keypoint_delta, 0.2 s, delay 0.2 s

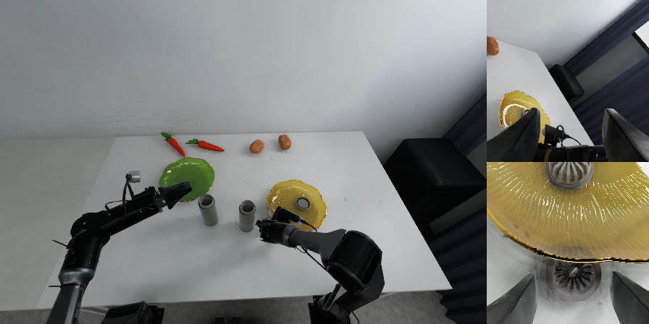R 131 828 335, 21 90 37, 87 0 -49, 55. L -152 486 314, 83 7 56, 41 -74 -52, 46. Camera 854, 0 77 64, 100 0 0

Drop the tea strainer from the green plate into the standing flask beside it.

R503508505497499503505499497 L500500500502496498498503503
